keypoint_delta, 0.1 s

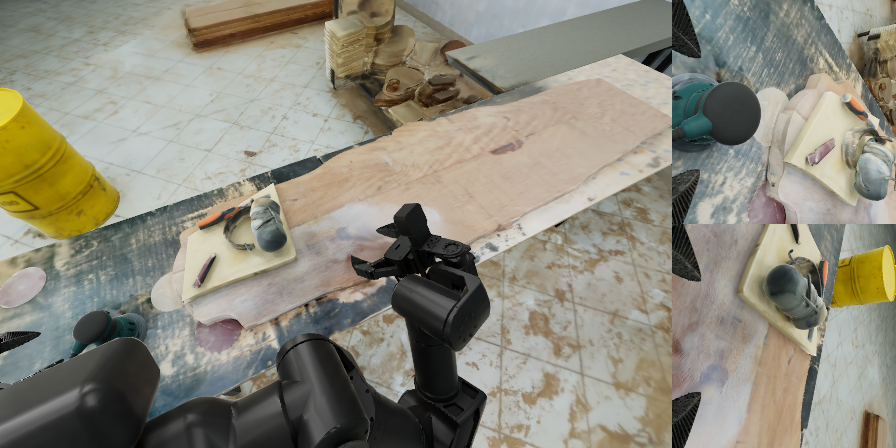R 59 589 333, -61 58 54, 67 1 75, 95. L -607 655 116, 43 63 65, 83 0 -55, 95. Camera 793, 0 83 55, 100 0 0

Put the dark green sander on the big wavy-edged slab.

L511522516500500500500500500
